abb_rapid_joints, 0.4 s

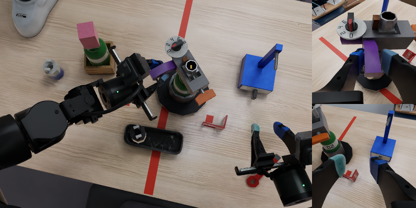R joints -42 52 2 116 39 3 9, 242 -180 208, 82 33 -46, 33 -94 -8, 35. L joints -33 -41 66 89 -39 -5 -6, 325 37 179, 61 -69 -39, -75 -66 -1, 18. Camera 128 11 821, 19 4 -98, 19 -98 0
T_ROB_R: MoveAbsJ [-42.2,52.4,2.0,115.6,39.3,3.0,8.5], vmax, fine, tool0;
T_ROB_R: g_MoveTo 35.5;
T_ROB_L: MoveAbsJ [-33.3,-41.4,66.1,88.5,-38.5,-4.6,-5.8], vmax, fine, tool0;
T_ROB_L: g_MoveTo 18.1;

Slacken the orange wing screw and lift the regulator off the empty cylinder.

T_ROB_R: MoveAbsJ [-34.2,42.7,-6.7,109.0,53.2,12.0,11.4], vmax, fine, tool0;
T_ROB_R: g_MoveTo 36.0;
T_ROB_L: MoveAbsJ [-40.8,-40.4,68.2,77.5,-36.7,-22.3,-12.0], vmax, fine, tool0;
T_ROB_L: g_MoveTo 0.0;
